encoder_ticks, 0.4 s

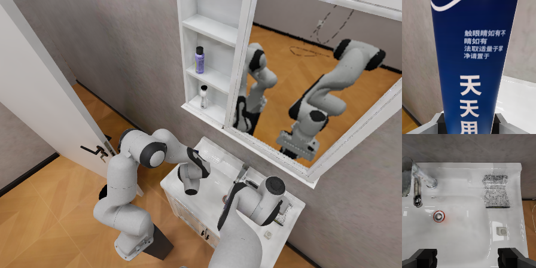R joints 5 -16 -4 -145 -2 140 47, 466 -215 292, 18 0 -98, 0 -100 0, 54. L joints 21 31 -26 -141 137 110 -117, 523 258 63, 76 55 -35, 58 -81 -1, 28. Camera 49 -179 1224, 46 38 -81, 63 -77 0
2103,1865,1999,396,2030,3636,2582,54,2285,2398,1757,441,3612,3302,719,28

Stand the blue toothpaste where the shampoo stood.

2103,1865,1999,396,2030,3636,2582,55,2273,2456,1772,467,3635,3267,702,14
